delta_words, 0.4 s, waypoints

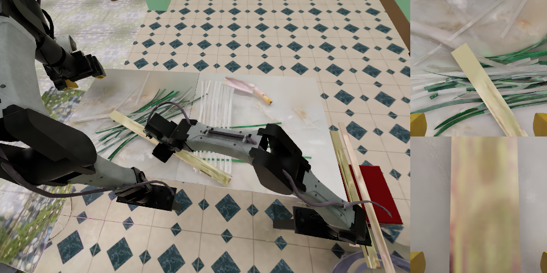R -199 587 284, -47 84 28, 52 0 86, 76. L -395 334 398, -19 90 40, 90 0 43, 70. Camera 619, -6 88 48, 100 7 0

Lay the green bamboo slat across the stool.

R right 0 close 43 L right 0
